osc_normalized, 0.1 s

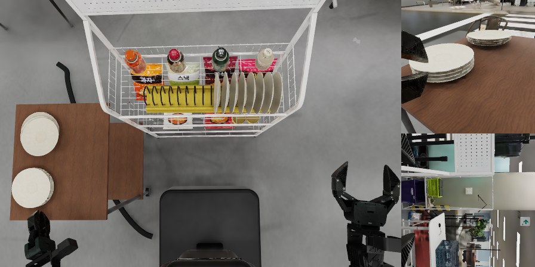R 319 -410 365, 100 -10 -1, -10 -100 0, 94. L 120 633 58, 74 42 -53, -45 -28 -85, 14. Camera 313 -10 1097, 10 3 -99, -1 -100 -4

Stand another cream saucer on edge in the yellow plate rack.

[0.000, 0.000, 0.000, 0.000, 0.000, 0.000, -1.00, 0.038, 0.014, -0.021, -0.005, 0.002, -0.008, 0.68]
